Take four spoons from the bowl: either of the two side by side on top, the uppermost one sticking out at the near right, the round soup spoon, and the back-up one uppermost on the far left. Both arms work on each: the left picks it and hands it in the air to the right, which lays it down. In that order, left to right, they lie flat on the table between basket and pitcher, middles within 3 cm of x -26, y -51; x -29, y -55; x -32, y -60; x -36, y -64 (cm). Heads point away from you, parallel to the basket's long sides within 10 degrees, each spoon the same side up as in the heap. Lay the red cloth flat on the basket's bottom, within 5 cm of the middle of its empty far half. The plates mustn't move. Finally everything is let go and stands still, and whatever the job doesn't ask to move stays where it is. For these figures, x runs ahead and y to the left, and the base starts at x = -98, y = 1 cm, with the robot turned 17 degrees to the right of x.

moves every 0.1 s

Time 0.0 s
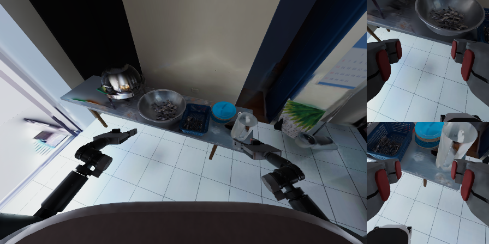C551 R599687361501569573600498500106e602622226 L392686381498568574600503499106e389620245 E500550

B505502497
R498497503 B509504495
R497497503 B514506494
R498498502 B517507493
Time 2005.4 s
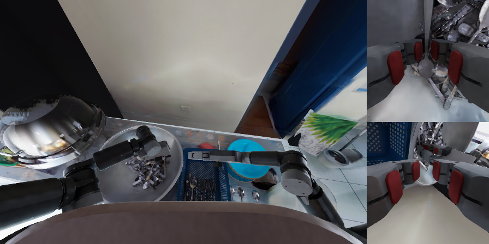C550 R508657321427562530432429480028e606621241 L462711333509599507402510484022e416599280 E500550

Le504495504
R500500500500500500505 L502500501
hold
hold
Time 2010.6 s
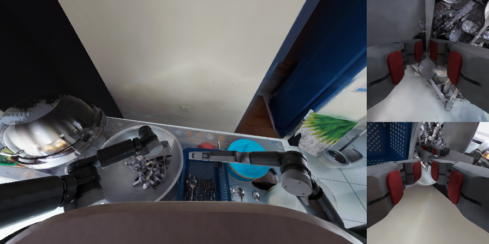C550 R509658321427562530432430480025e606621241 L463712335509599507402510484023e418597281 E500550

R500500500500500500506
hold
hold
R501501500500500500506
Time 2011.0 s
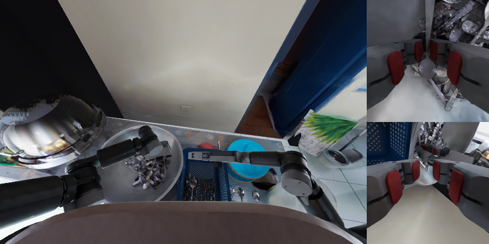C550 R508658321427562530432430480032e606621241 L463712335509599507402510484023e418597281 E500550

hold
hold
R500500500500500500505
hold
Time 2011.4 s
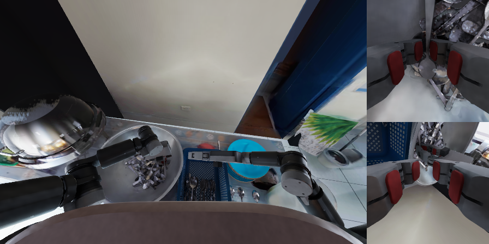C550 R508658321427562530432430480029e606621241 L463712335509599507402510484023e418597281 E500550

hold
hold
hold
hold
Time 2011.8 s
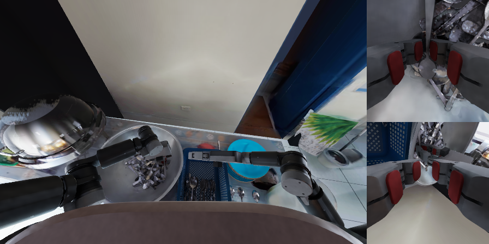C550 R508658321427562530432430480027e606621241 L463712335509599507402510484023e418597281 E500550

hold
R500500500500501500506 L500499500
L500499501
L500500502
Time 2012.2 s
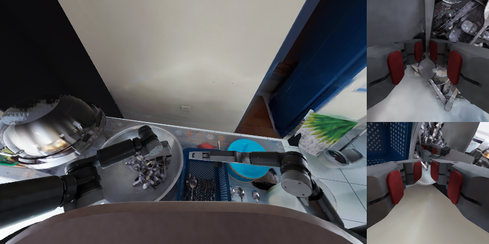C550 R509658321428562531432430480028e606622241 L463712334509599507402510484022e418597281 E500550

R500500500500500500506 L501500502
L501500502
L502499503
L501499503
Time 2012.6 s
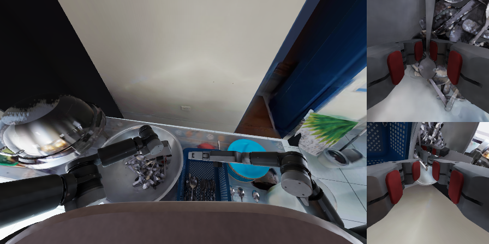C550 R509658321428562531432430480031e606622241 L463713335509599506402510484023e419596282 E500550

L500500502e498501500
L501500502e498501500
L501500502e499500500
R500501501500500500505 L501501503
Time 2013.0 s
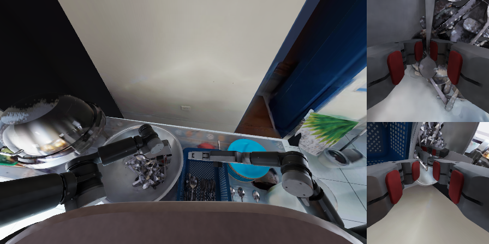C550 R511660321428562531432430481032e608625241 L466715336509599506402510484023e422598283 E500550

L502500503
L500500500
R500500500500500500505 L500500500
hold
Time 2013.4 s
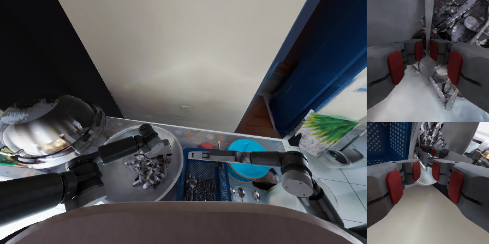C550 R511660322428562531432430481027e608625242 L466715337509599506402510484023e422597283 E500550

hold
R500501500500500500506
hold
hold
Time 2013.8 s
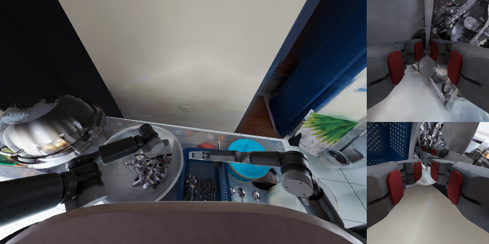C550 R511660322428562531432430481028e608625242 L466715337509599506402510484023e422597283 E500550

R500500500500500500505
hold
hold
hold
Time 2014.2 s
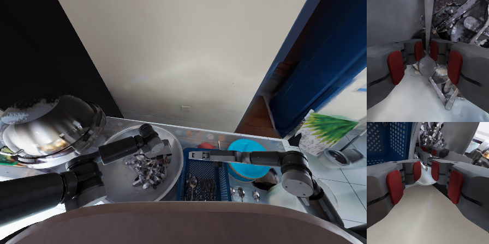C550 R511660322428562531432430481027e608625242 L466715337509599506402510484023e422597283 E500550

R500501500500500500506
hold
hold
R500500500500500500505
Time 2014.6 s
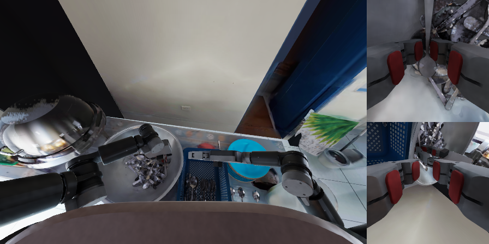C550 R511660322428562531432430481033e608625242 L466715337509599506402510484023e422597283 E500550

hold
hold
hold
hold
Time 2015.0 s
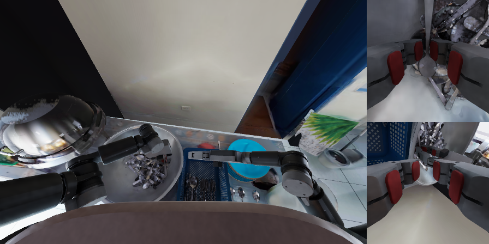C550 R511660322428562531432430481029e608625242 L466715337509599506402510484023e422597283 E500550

hold
hold
hold
hold
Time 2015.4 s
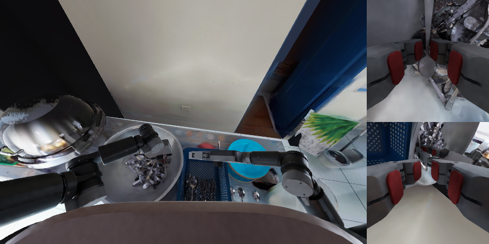C550 R511660322428562531432430481026e608625242 L466715337509599506402510484023e422597283 E500550

hold
hold
hold
hold
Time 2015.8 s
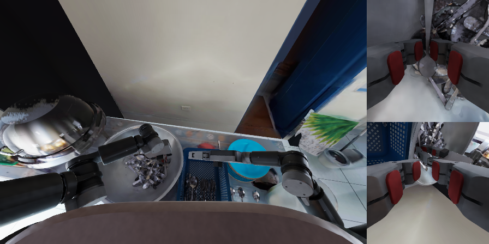C550 R511660322428562531432430481029e608625242 L466715337509599506402510484023e422597283 E500550

R500501500500500500505
hold
hold
R500501500500500500506
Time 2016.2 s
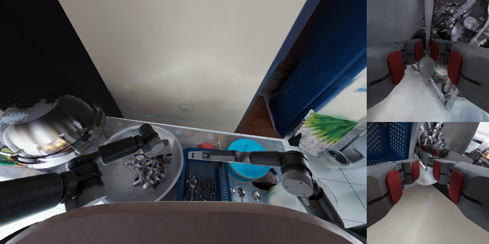C550 R511660322428562531432430481032e608625242 L466715337509599506402510484023e422597283 E500550

hold
hold
R500501500500500500505
hold
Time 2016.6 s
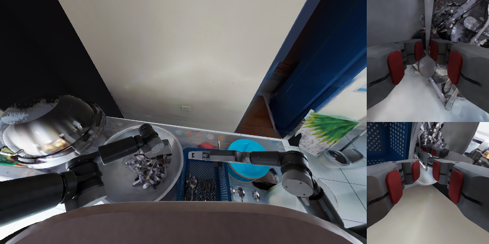C550 R511660322428562531432430481029e608625242 L466715337509599506402510484023e422597283 E500550

hold
hold
hold
hold
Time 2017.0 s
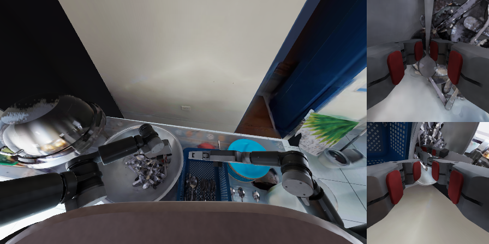C550 R511660322428562531432430481027e608625242 L466715337509599506402510484023e422597283 E500550

hold
R500500500500500500506
hold
hold
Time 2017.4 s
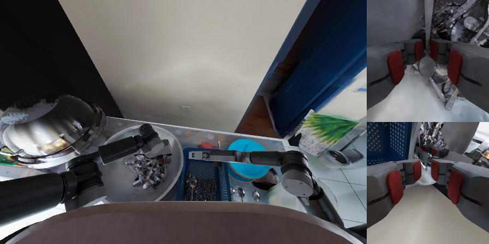C550 R511660322428562531432430481029e608625242 L466715337509599506402510484023e422597283 E500550

R501501500500500500506
L500500500
L501500500
L501500501
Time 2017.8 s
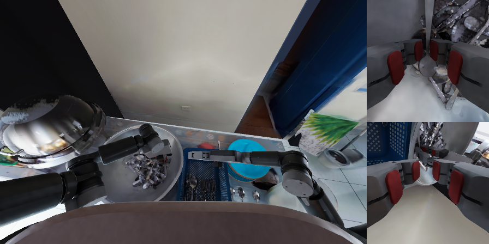C550 R511660322428562530432430481032e608625242 L466715337509599506402510484023e422597283 E500550

L502500501
L502500501
L502500501
R500501500500500500505 L502501501
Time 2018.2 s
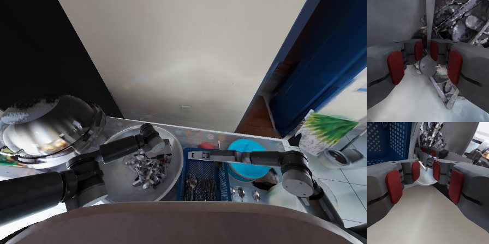C550 R511660322428562530432430481031e608625242 L467715337508599506402509484023e424596284 E500550

L502501501
L500500500
R500501500500500500506 L500500500
hold
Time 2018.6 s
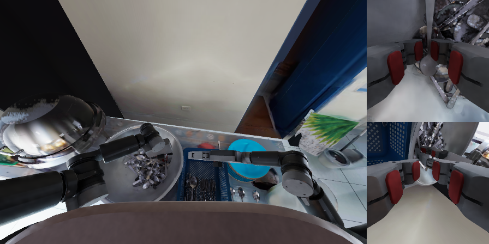C550 R511660322428562530432430481028e608625242 L467715338509599506402510484023e424595284 E500550

hold
R500501500500500500506
hold
hold
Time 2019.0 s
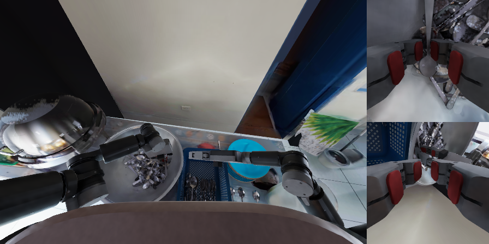C550 R511660322428562531432429481028e608625242 L467715338509599506402509484023e424595284 E500550

hold
hold
hold
hold
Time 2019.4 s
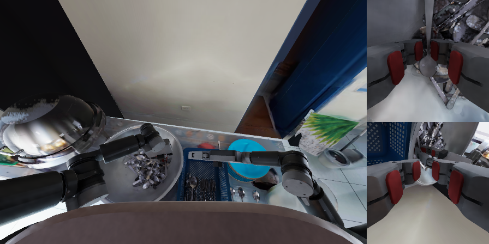C550 R511660322427562531432429481031e608625242 L467715338509599506402509484023e424595284 E500550

hold
hold
hold
R500500500500500500505
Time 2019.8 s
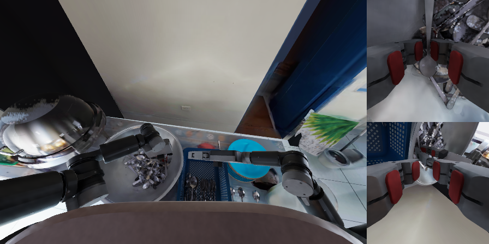C550 R511660322427562531432429481031e608625242 L467715338509599506402509484023e424595284 E500550

hold
hold
R500501500500500500506
hold
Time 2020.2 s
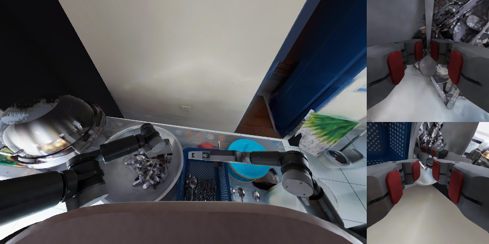C550 R511660322427562531432429481031e608625242 L467715338509599506402509484023e424595284 E500550

hold
R500500500500500500505
hold
hold
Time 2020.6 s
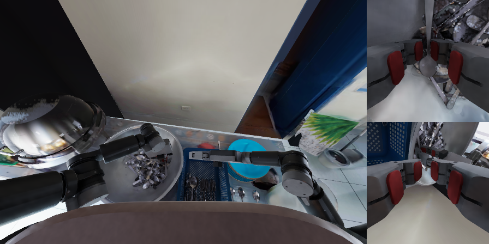C550 R511660322428562531432430481028e608625242 L467715338509599506402509484023e424595284 E500550

R500501500500500500505
hold
hold
hold
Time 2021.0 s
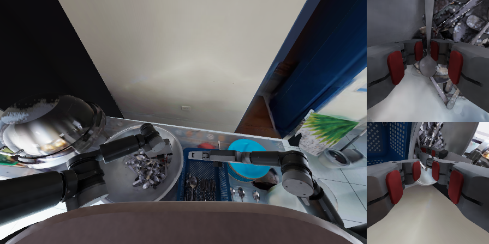C550 R511660322428562531432430481031e608625242 L467715338509599506402510484023e424595284 E500550

R500501500500500500505
hold
hold
R500500500500500500505
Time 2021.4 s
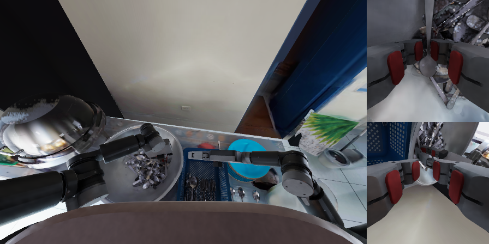C550 R511660322428562531432430481031e608625242 L467715338509599506402510484023e424595284 E500550

hold
hold
R500501500500500500506
hold
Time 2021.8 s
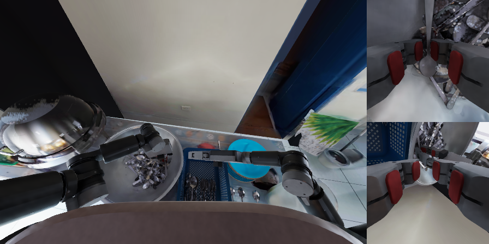C550 R511660322428562531432430481028e608625242 L467715338509599506402510484023e424595284 E500550

hold
R500501500500500500505
hold
hold
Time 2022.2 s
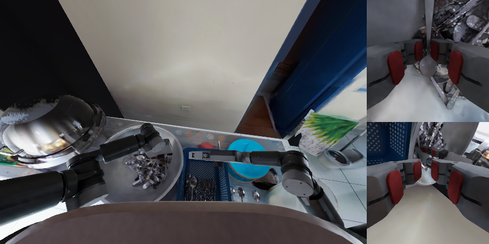C550 R511660322428562531432430481028e608625242 L467715338509599506402510484023e424595284 E500550

hold
hold
hold
hold
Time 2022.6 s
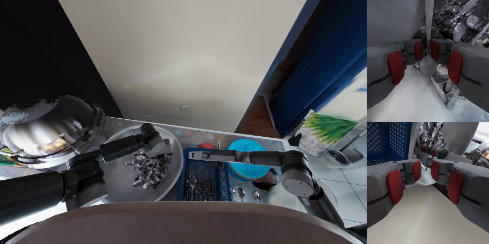C550 R511660322428562531432430481026e608625242 L467715338509599506402510484023e424595284 E500550

R500501500500500500506 L500500500
L500499500
L500499499
R500501500500500500506 L500500498500500501500
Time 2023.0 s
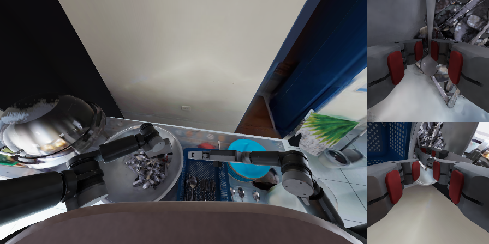C550 R511660322427562531432429481032e608625242 L467714338509599506402510484023e424596284 E500550

L500501498
L500500498501500501500
R500500500500500500506 L499501497501500502500
L501501497e503499500
